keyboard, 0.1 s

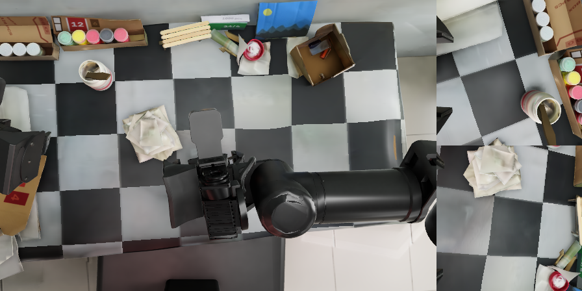R 23 711 -14, -5 96 29, 99 0 16, 101. L -336 736 40, 9 95 28, 96 0 -28, 74. Camera 872, 7 100 2, 100 -7 0

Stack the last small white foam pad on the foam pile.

R> d1
